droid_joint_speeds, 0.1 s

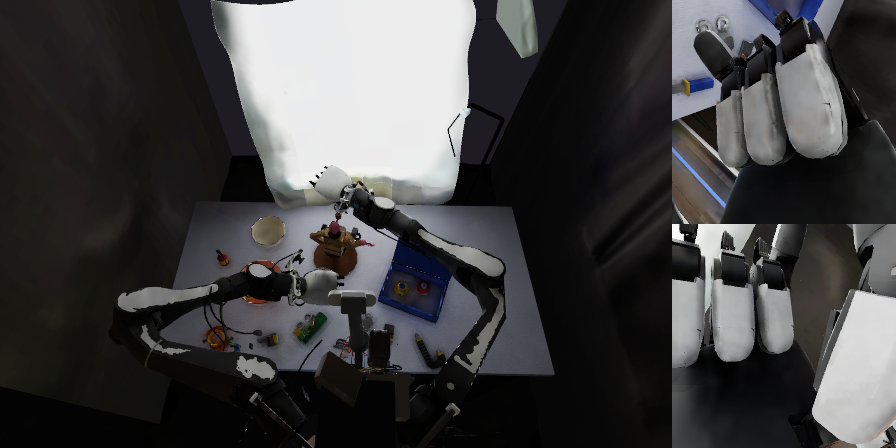R joints -2 -89 81 -69 0 -15, 561 68 243, 6 39 -92, -63 -70 -34, 36, tips 33 105 75, 35 43 80, 22 77 10, 38 76 -3, 52 74 -17. L joints 33 -40 36 87 -31 32, 309 91 143, 0 0 -100, -3 -100 0, 33, tips 32 -97 74, 33 -39 77, 21 -71 12, 36 -70 -1, 51 -70 -13. Camera -127 9 1200, 53 3 -85, 4 -100 -2

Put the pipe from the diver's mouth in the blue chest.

[0.06, 0.05, 0.08, -2.73, 0.56, 2.26, 0.54, 0.000, 0.000, 0.000, 0.000, 0.000, 0.000, 0.000, 0.000, 0.000, 0.000, 0.000, 0.000, 0.000, 0.000, 0.000, 0.00, 0.00, 0.00, 0.00, 0.00, 0.00, 0.60, 0.000, 0.000, 0.000, 0.000, 0.000, 0.000, 0.000, 0.000, 0.000, 0.000, 0.000, 0.000, 0.000, 0.000, 0.000]
